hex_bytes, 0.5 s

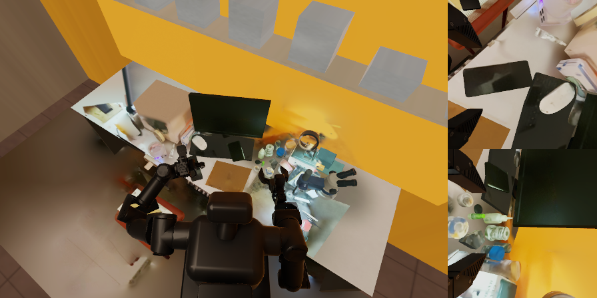R 261 1219 647, -9 31 95, 100 0 10, 108. L -203 1260 652, 1 94 34, 98 -8 20, 108. Camera 1334, -1 85 53, 100 1 0

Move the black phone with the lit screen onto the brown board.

8008008008008008000008B085D89F8855BF730000
